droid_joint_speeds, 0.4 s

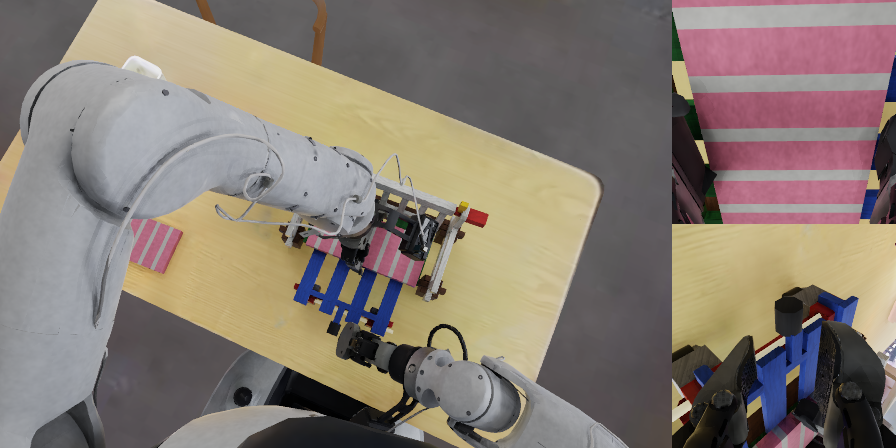R joints -31 -38 -6 -124 -143 -32 -12, 208 18 102, -2 71 -71, -3 71 71, 35. L joints 151 87 -117 -93 -6 -16 -12, 382 54 87, 1 -26 -97, -100 -2 0, 97. Camera 204 42 920, 22 9 -97, 39 -92 0

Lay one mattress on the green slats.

[0.00, 0.00, 0.00, 0.00, 0.00, 0.00, 0.00, 0.70, 0.00, 0.00, 0.01, 0.00, 0.00, 0.01, 0.00, 0.05]
